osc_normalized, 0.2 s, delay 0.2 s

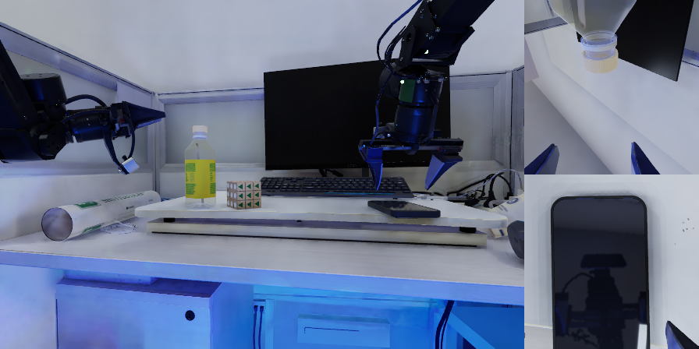R 481 -279 112, 41 -4 -91, -12 -99 -1, 87. L 543 188 247, 47 -86 20, 88 48 -1, 46. Camera -27 -11 145, 100 -2 -3, -2 -100 -1

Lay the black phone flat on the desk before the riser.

[0.025, -0.007, -0.055, 0.000, 0.004, -0.001, -1.00, 0.000, 0.000, 0.000, 0.000, 0.000, 0.000, -0.07]
